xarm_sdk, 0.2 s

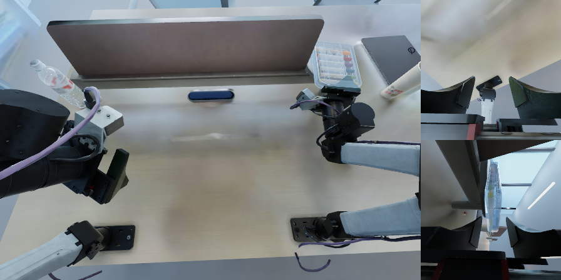R 448 -442 164, 98 -18 -2, 2 1 100, 61. L 168 233 250, 36 -23 -90, -53 -85 1, 86. Camera 89 11 625, 36 -2 -93, -4 -100 0
right.set_servo_cartesian([448.2, -441.7, 164.1, 90.9, 0.6, 79.9])
right.set_gripper_position(592)
left.set_servo_cartesian([168.1, 233.0, 250.3, 179.6, -25.3, -32.1])
left.set_gripper_position(836)

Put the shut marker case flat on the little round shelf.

right.set_servo_cartesian([439.2, -438.3, 166.3, 90.7, -0.1, 80.1])
right.set_gripper_position(598)
left.set_servo_cartesian([168.0, 233.1, 250.3, 179.6, -25.3, -32.1])
left.set_gripper_position(846)
